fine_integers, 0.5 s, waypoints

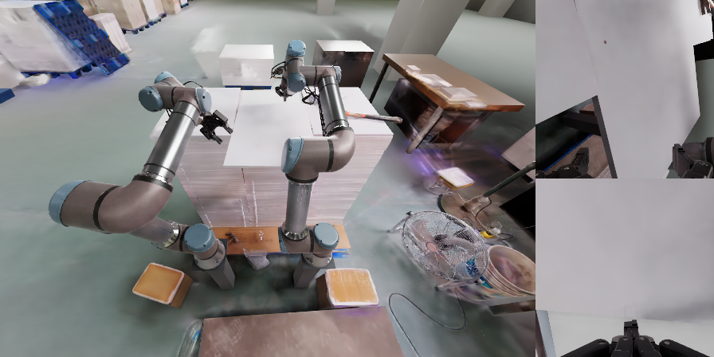R 700 -128 69, 44 5 -89, -9 100 1, 0. L 329 156 70, -25 -69 -68, -23 -64 74, 88. Camera -340 -4 567, 66 -2 -75, -2 -100 1
70036,-12814,6891,-1154,26760,461,20,32922,15632,6995,22850,-4006,-1768,8760

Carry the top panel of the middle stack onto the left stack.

66400,-14048,8323,-1461,27234,1628,1,32907,15660,7000,22867,-4019,-1768,8760
